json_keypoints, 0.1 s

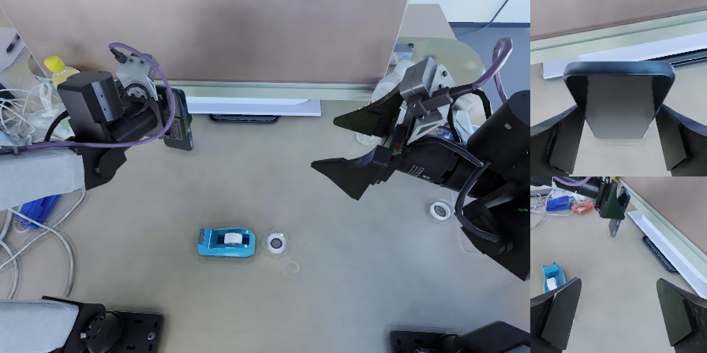R 286 -75 235, 41 91 -4, 91 -41 2, 86. L 436 252 119, 90 -19 -38, -20 -98 1, 77. Camera 56 6 545, 47 5 -88, 6 -100 -2
{"right": {"points": [237.0, -184.2, 239.7, 237.6, -53.1, 233.7, 334.7, -96.6, 236.0]}, "left": {"points": [327.4, 274.8, 165.1, 426.2, 204.8, 119.4, 445.6, 300.0, 118.9]}}

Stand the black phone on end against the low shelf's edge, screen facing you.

{"right": {"points": [233.2, -185.3, 222.5, 235.3, -54.4, 211.9, 332.2, -99.7, 210.9]}, "left": {"points": [366.9, 274.0, 164.3, 481.0, 237.5, 127.7, 481.2, 309.3, 127.1]}}
